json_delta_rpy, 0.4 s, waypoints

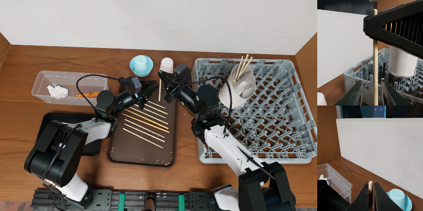R 394 -23 306, 68 73 4, 74 -68 -2, 5. L 385 -1 250, 49 -86 14, -87 -49 1, 19. Camera 8 -4 869, 43 -2 -90, 2 -100 3

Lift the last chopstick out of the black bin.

{"right": {"position": {"x": 7.0, "y": -47.5, "z": 57.6}, "rotation": {"roll": -0.9, "pitch": 0.6, "yaw": -4.9}, "grip": 0.00}, "left": {"position": {"x": -22.5, "y": 81.7, "z": -28.4}, "rotation": {"roll": 2.5, "pitch": 19.2, "yaw": 14.4}}}
